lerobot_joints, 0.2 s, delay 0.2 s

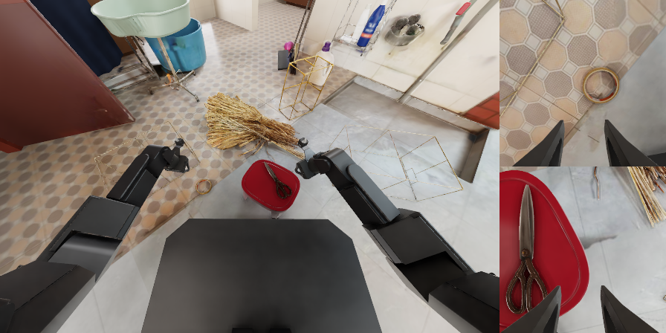R joints -9 27 25 -101 -30 2 73, 501 -182 243, 34 21 -92, 49 -87 -2, 37. L joints 14 -32 -17 77 37 -3 -74, 534 339 185, 19 -7 -98, -18 -98 4, 39. Torso joints 329. Base. Camera 218 26 754, 50 1 -87, 0 -100 -1
{"right_j1.pos": -9.4, "right_j2.pos": 27.2, "right_j3.pos": 25.3, "right_j4.pos": -100.9, "right_j5.pos": -29.9, "right_j6.pos": 1.8, "right_j7.pos": 73.4, "right_grip.pos": 37, "left_j1.pos": 14.5, "left_j2.pos": -32.2, "left_j3.pos": -16.8, "left_j4.pos": 77.3, "left_j5.pos": 36.6, "left_j6.pos": -3.3, "left_j7.pos": -73.6, "left_grip.pos": 39, "t1.pos": 329.2, "forward.pos": 0.0, "left.pos": 0.0, "turn_left.pos": 0.0}

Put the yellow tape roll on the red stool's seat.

{"right_j1.pos": -9.4, "right_j2.pos": 30.5, "right_j3.pos": 24.0, "right_j4.pos": -101.1, "right_j5.pos": -33.3, "right_j6.pos": 3.2, "right_j7.pos": 72.7, "right_grip.pos": 38, "left_j1.pos": 16.5, "left_j2.pos": -30.4, "left_j3.pos": -24.0, "left_j4.pos": 72.9, "left_j5.pos": 34.8, "left_j6.pos": -4.3, "left_j7.pos": -72.1, "left_grip.pos": 40, "t1.pos": 329.2, "forward.pos": 0.0, "left.pos": 0.0, "turn_left.pos": 0.0}
